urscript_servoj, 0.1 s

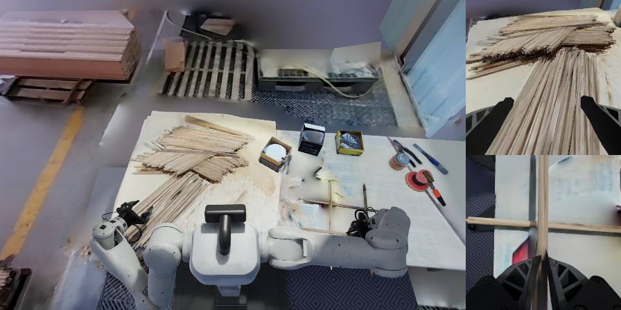R joints -68 24 13 -83 26 -41 47, 136 -559 98, 4 32 -95, 99 -11 1, 11. L joints 123 -79 -151 -120 1 29 -82, 257 400 157, 74 -32 -58, -39 -92 2, 82. Camera -192 -32 1361, 51 1 -86, 0 -100 -1
servoj([-1.1830, 0.4208, 0.2292, -1.4404, 0.4499, -0.7090, 0.8178]) # right
rq_move(221) # right
servoj([2.1553, -1.3834, -2.6441, -2.0935, 0.0167, 0.5074, -1.4271]) # left
rq_move(0) # left

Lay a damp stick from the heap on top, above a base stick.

servoj([-1.2030, 0.2625, 0.1622, -1.2023, 0.4499, -0.7801, 0.7813]) # right
rq_move(255) # right
